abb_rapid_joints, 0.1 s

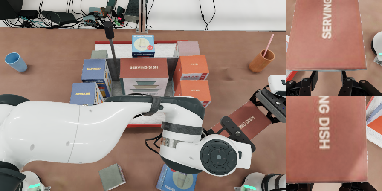R joints 54 -61 -49 -163 -33 109 -86, 280 -462 238, -9 16 -98, 83 56 1, 53. L joints -64 38 -24 -83 36 136 -46, 152 -270 239, 23 -36 -90, -84 -55 1, 50. Camera 23 10 926, 44 -1 -90, 0 -100 2
T_ROB_R: MoveAbsJ [53.9,-60.9,-49.0,-162.8,-32.9,108.9,-86.0], vmax, fine, tool0;
T_ROB_R: g_MoveTo 52.5;
T_ROB_L: MoveAbsJ [-63.7,38.4,-24.2,-82.8,36.5,136.4,-45.8], vmax, fine, tool0;
T_ROB_L: g_MoveTo 50.3;

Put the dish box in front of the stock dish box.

T_ROB_R: MoveAbsJ [60.3,-59.9,-41.8,-160.0,-23.3,107.2,-76.9], vmax, fine, tool0;
T_ROB_R: g_MoveTo 52.1;
T_ROB_L: MoveAbsJ [-56.7,29.6,-27.7,-90.8,32.3,139.8,-38.0], vmax, fine, tool0;
T_ROB_L: g_MoveTo 50.4;
